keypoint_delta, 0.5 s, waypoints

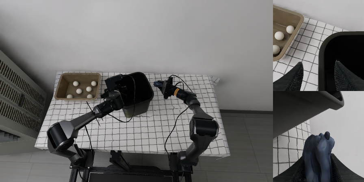R 140 834 530, -67 35 66, 14 -80 58, 27. L -144 765 457, -22 67 71, 94 -5 34, 41. Camera 1026, -1 87 50, 100 1 0

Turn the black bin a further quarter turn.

R500500500504479516496522484 L503501502501499502492498498
